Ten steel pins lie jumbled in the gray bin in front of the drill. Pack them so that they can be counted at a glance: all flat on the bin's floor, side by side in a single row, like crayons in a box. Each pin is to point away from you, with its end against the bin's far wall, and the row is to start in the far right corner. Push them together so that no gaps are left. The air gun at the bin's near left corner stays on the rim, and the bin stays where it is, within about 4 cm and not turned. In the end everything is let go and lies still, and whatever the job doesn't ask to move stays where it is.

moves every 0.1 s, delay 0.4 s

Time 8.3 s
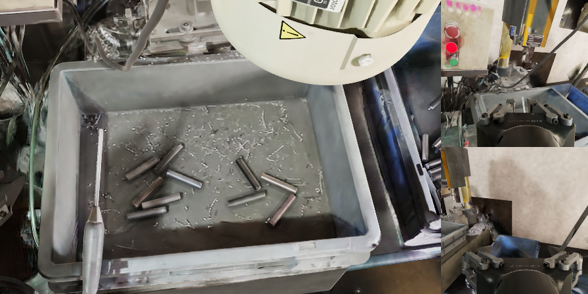C563 R660612290460529587591500541102e658628149 L456611301539536585592480467023e432597147

L534517514494501498500
L522511508496501499500
L521512508496500500500e486506520
L523516513495498500500e482507528
L533520513494500500500
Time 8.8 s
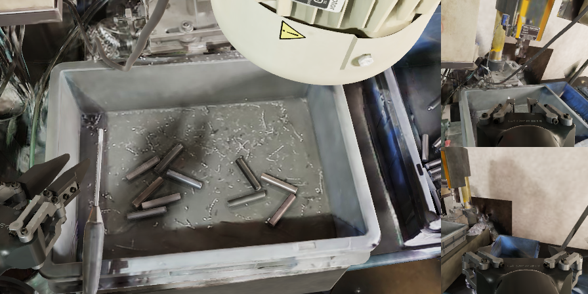C563 R660612290460529587591500541102e658628149 L467617307540540583591475468023e426596155

L520512507496500500500
L518514507495499500500
L521519512494496501500e483508538
L529524513493497501500e481511549
L520514506496499500500
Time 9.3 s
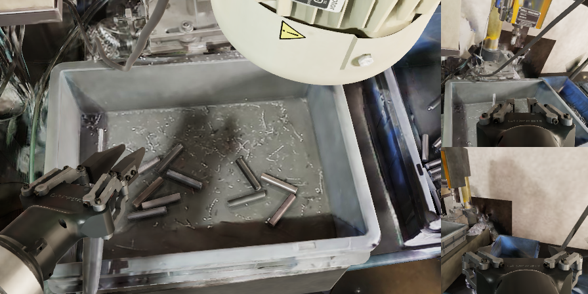C563 R660612290460529587591500541102e658628149 L478624312539546580592472471023e417597169

L517515506496497501500
L519522510494493502500
L528528509492494502500
L517518504495496502500
L515519504495495502500
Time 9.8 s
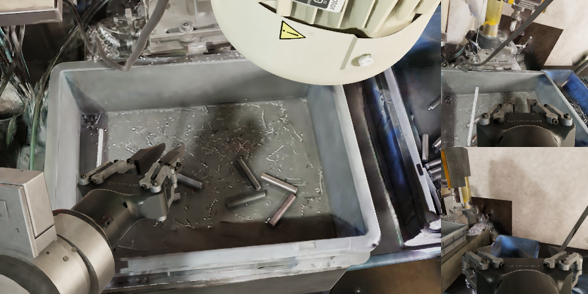C563 R660612290460529587591500541102e658628149 L487633319532554578594471482023e410599188

L517526506493491502500
L522528505493492502500
L519528505493489503500
L517531505491487504500e520487578
L515524502493492502500e517482555
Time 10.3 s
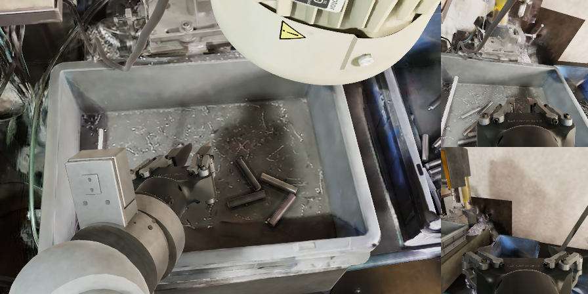C563 R660612290460529587591500541102e658628149 L496644323520563575596473497023e408598213

L508522505494489504500
L510527504493486504500
L511520502495492502500
L506518502495491502500e523484533
L505518502494489502500e529478536
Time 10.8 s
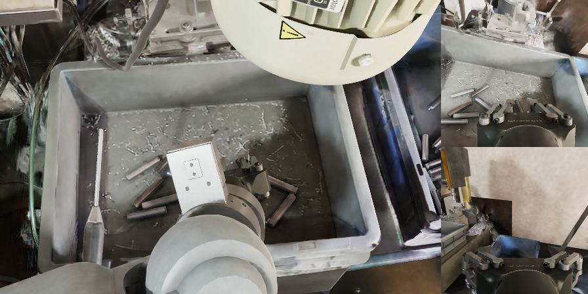C563 R660612290460529587591500541102e658628149 L504656325505572569596477517023e413595242

L506516503495490503500
L501511503497493502500
L503510501498495501500
L501510499497494501500e517482514
L503510499497495501500e519478514
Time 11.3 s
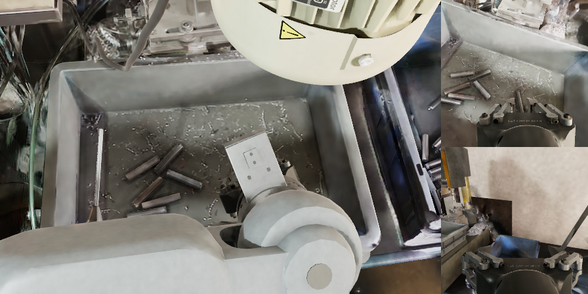C563 R660612290460529587591500541102e658628149 L509666327488579561591484538023e427589265

L501505504499496501500
L501506501498496501500
L501506500498496501500
L501506500498496501500e512491508
L501506500498496501500e512490508
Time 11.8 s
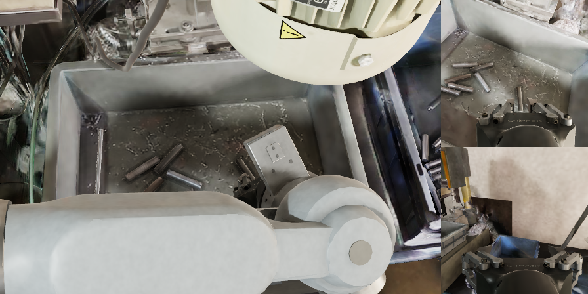C563 R660612290460529587591500541102e658628149 L510670327483581557588487545023e435584273

L501503502
L500502501
hold
hold
hold
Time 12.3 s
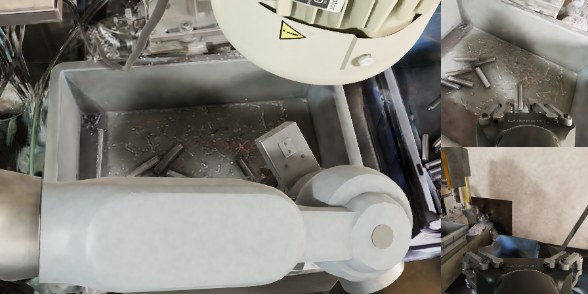C563 R660612290460529587591500541102e658628149 L511673327478582553585489551023e440582277

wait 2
L497511505
L496519509500501500500
L496517508
L497510505
L499507504
L499508504
L499508506
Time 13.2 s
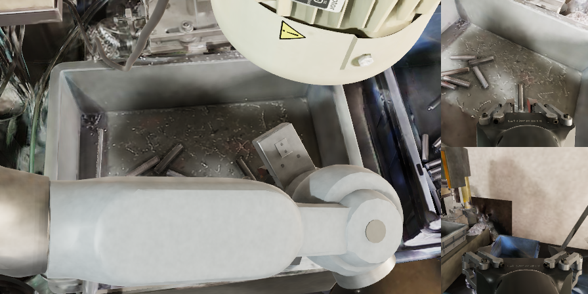C563 R660612290460529587591500541102e658628149 L510678329478582553585490551023e441584277

L499506504
L500503502
L501502501500501500490
L501501502500501500490
L501501501500500500479
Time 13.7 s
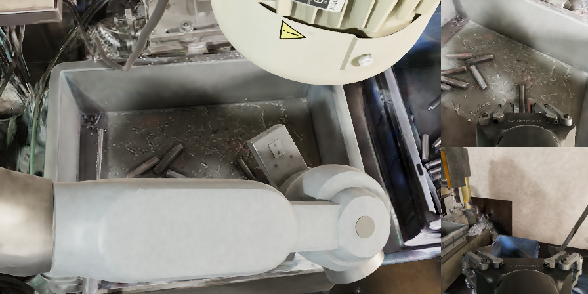C563 R660612290460529587591500541102e658628149 L509682331478582553585490551023e441586278

L501500501501500500484
L501500500501501500490
L500500500500501500490
L501500500500500499490
L500492499
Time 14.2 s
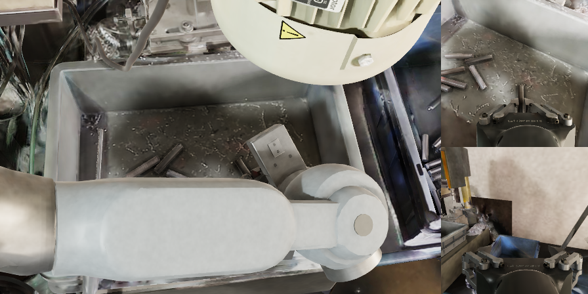C563 R660612290460529587591500541102e658628149 L509682331478582553585490551011e441586278

L499483499
L500485501
L500493501
hold
Le502495500
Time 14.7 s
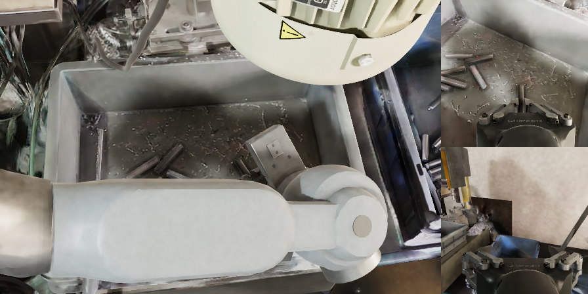C563 R660612290460529587591500541102e658628149 L509680331479582553585490551011e440586277

Le502495501
L501499501
hold
hold
L506498509499505501490
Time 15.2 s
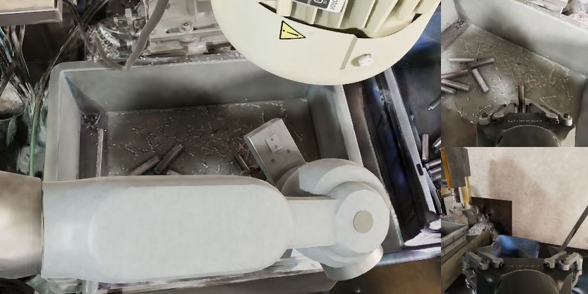C563 R660612290460529587591500541102e658628149 L509678331479582553585489551011e440584276

L510496518499509502490
L513494529499511503490
L516494533499513503490
L512494525500509502490
L511497525500509502490
L515499528499512503490
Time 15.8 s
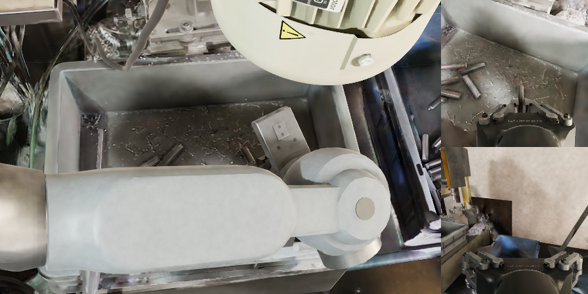C563 R660612290460529587591500541102e658628149 L513678336483583554591493540011e441583277

L510499526500508502490
L506502522500506501490e503508504
L505506519500506502490e502511504
L505507517500505501490
L505505514500505501490
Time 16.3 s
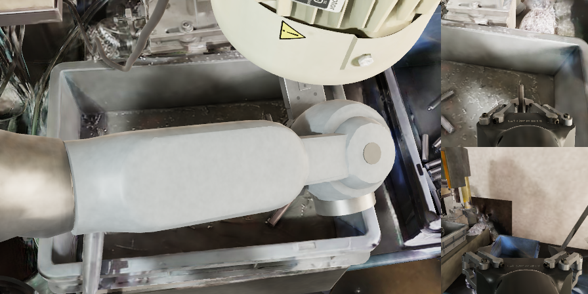C563 R660612290460529587591500541102e658628149 L520676349490583555597497522011e445582280

L503504511500504501490
L501504509
L500504507500502501490
L500502506e499508501
L500503503e498510500
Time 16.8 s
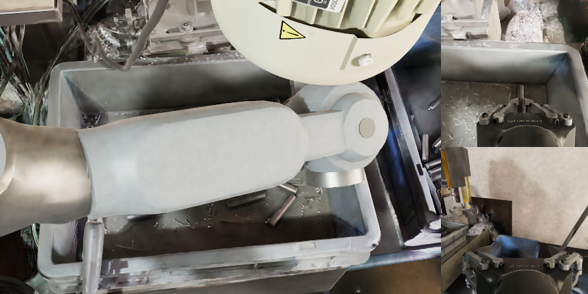C563 R660612290460529587591500541102e658628149 L522679355494583556599499513011e447585282

L499504503
L498505504
L499504503
L500502502500500500514
hold
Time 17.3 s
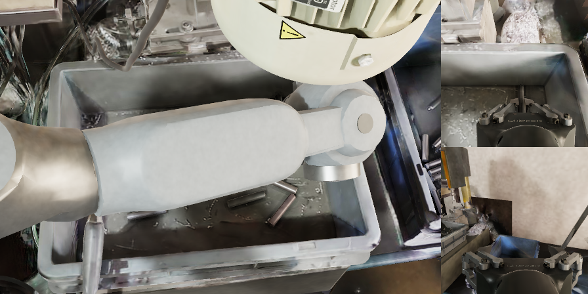C563 R660612290460529587591500541102e658628149 L523681358494583556600500510011e447587283

hold
L499501501500500500494
L499501500500500500491
L499501500500500500493
hold
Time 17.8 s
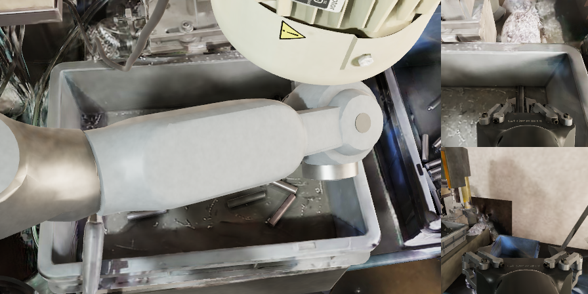C563 R660612290460529587591500541102e658628149 L523682359494582556599500510021e447588283

hold
hold
hold
hold
hold
